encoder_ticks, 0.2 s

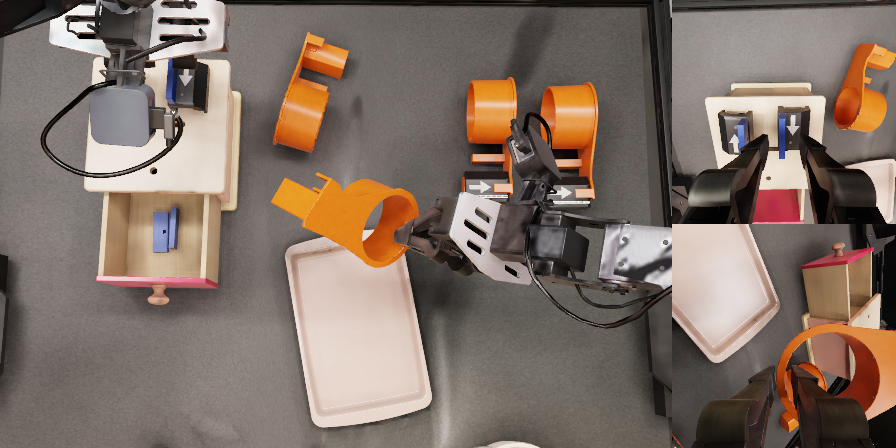R joints -13 -11 49 -2 4 95, 96 -80 140, 18 71 -68, 23 65 73, 11. L joints 40 9 1 1 80 133, 270 161 175, 1 -1 -100, -3 -100 1, 27. Camera 0 3 833, 16 -2 -99, 0 -100 2
1895,1927,2605,2026,2094,3127,11,2508,2146,2059,2058,2955,3557,27

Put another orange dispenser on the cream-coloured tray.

1925,1954,2686,2092,1881,2775,0,2508,2146,2059,2058,2955,3557,28
